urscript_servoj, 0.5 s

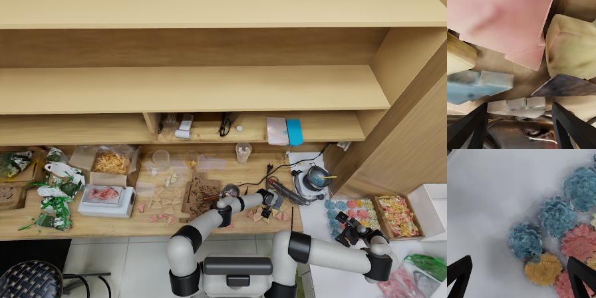R joints -28 100 -64 -82 40 -13 -43, 237 -549 83, 23 24 -94, 71 -71 -1, 89. L joints -43 -29 -84 -33 -93 -25 -34, 451 -248 14, 45 -23 -87, 47 88 1, 59. Camera -114 45 1346, 55 -1 -83, 0 -100 1
servoj([-0.4844, 1.7505, -1.1145, -1.4357, 0.6972, -0.2241, -0.7493]) # right
rq_move(2) # right
servoj([-0.7570, -0.5110, -1.4690, -0.5813, -1.6179, -0.4281, -0.6020]) # left
rq_move(88) # left

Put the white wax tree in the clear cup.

servoj([-0.7403, -0.5001, -1.4321, -0.6021, -1.6601, -0.4402, -0.6039]) # left
rq_move(132) # left
